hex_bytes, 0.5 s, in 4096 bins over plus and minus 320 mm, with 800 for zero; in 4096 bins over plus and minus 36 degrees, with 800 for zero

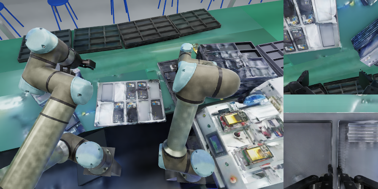R 297 949 736, 2 100 -3, -25 3 97, 9. L -288 556 506, 2 88 47, -100 -1 7, 88. Camera 976, 0 85 53, 100 0 0

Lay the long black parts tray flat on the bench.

80480481C800800800FFF800800800800800800000
